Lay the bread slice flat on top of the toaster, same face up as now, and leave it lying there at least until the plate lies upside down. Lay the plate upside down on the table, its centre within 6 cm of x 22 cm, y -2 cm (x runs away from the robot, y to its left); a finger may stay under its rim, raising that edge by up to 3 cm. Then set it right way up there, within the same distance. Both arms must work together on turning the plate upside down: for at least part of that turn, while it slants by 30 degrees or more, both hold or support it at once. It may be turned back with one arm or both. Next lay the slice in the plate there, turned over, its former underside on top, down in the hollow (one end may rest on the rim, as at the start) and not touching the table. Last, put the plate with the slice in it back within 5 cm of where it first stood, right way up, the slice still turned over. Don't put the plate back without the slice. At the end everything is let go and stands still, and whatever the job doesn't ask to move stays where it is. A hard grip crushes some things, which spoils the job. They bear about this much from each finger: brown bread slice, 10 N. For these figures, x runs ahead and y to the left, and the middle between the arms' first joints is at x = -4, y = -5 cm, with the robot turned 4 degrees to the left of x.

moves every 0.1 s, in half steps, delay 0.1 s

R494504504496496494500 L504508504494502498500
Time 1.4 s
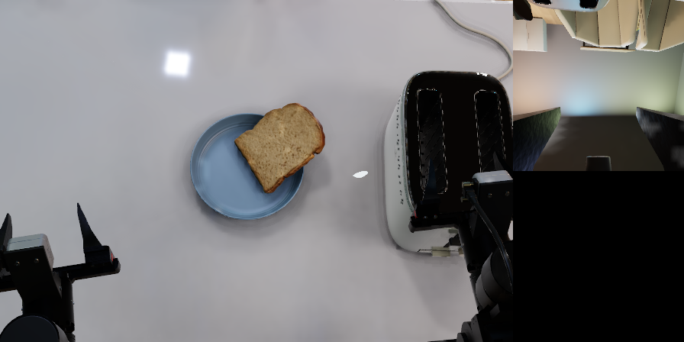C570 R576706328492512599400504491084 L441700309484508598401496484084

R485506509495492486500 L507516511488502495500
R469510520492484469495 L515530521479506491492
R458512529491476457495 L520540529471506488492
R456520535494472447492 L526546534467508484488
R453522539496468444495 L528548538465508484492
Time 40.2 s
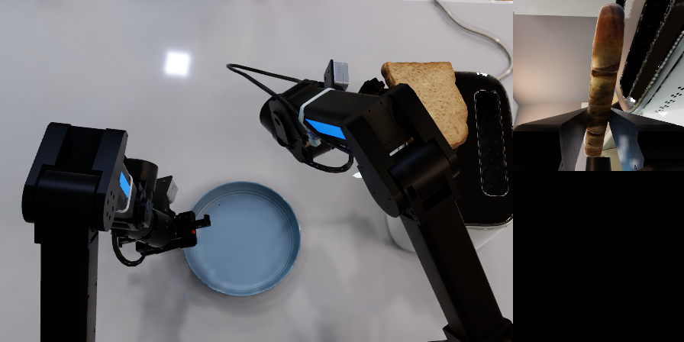C570 R568736365585519548483598491022 L477790321540592503409540494031

R431460483501496546507
R427468477499496550500
R432478473497498552500
R436490468495498552500
R438494466497498552500
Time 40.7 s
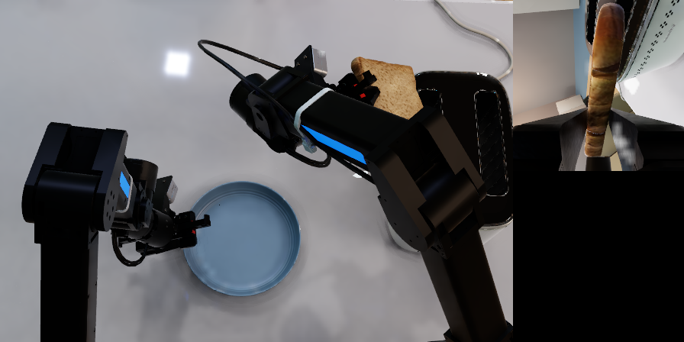C570 R552726360571549550448585490022 L477790321540592503409540494031

R440506466496500554500
R442512466496500554500
R444524466494502554500
R444532466494502556500
R448542468496504556500
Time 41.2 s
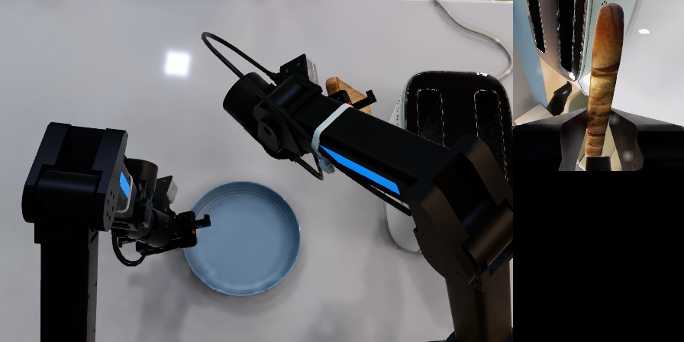C570 R540728351546576547419558486022 L477790321540592503409540494031

R448548472496506556500
R448556474496506556500
R447560476498506558500
R445558480498506558500
R443556482498506558500
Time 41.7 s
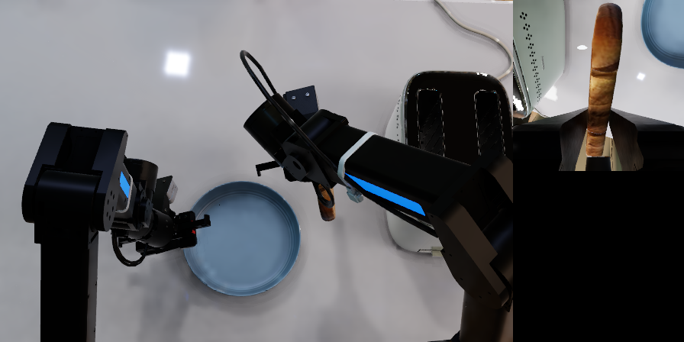C570 R532741342514591540403520488022 L477790321540592503409540494031

R441550484498506558500
R439546484498506558500
R439538486498504560500
R439536484498504560500
R441532482496504558500
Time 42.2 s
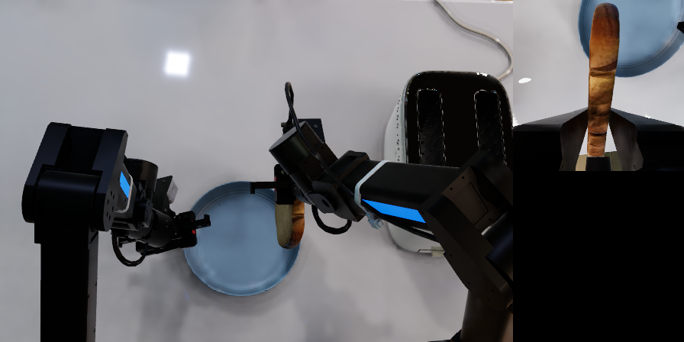C570 R523754336482592536402483493021 L477790321540592503409540494031

R441526480494504558500
R447520478492502558500
R453518477490502555500
R465514486495502542500
R472510494498500530500
